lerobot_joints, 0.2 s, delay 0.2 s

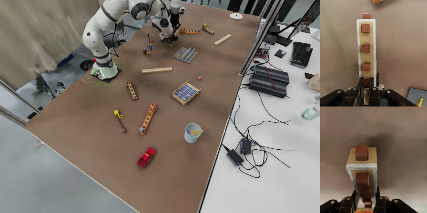R joints 36 51 39 -105 65 185 72, 265 154 29, -6 64 -77, -99 -11 -1, 32. L joints -48 0 -6 -149 -2 149 -148, 260 179 108, 0 0 -100, 99 11 0, 14. Camera 850 -1135 850, -29 50 -82, 87 49 -1
{"right_j1.pos": 35.8, "right_j2.pos": 50.7, "right_j3.pos": 39.4, "right_j4.pos": -105.1, "right_j5.pos": 65.4, "right_j6.pos": 184.9, "right_j7.pos": 72.1, "right_grip.pos": 36, "left_j1.pos": -48.4, "left_j2.pos": 0.1, "left_j3.pos": -6.1, "left_j4.pos": -149.4, "left_j5.pos": -2.1, "left_j6.pos": 148.6, "left_j7.pos": -148.0, "left_grip.pos": 16}

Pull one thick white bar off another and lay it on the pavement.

{"right_j1.pos": 35.5, "right_j2.pos": 50.8, "right_j3.pos": 39.7, "right_j4.pos": -105.4, "right_j5.pos": 65.5, "right_j6.pos": 185.1, "right_j7.pos": 71.9, "right_grip.pos": 53, "left_j1.pos": -48.4, "left_j2.pos": 0.1, "left_j3.pos": -6.1, "left_j4.pos": -149.4, "left_j5.pos": -2.1, "left_j6.pos": 148.6, "left_j7.pos": -147.8, "left_grip.pos": 0}
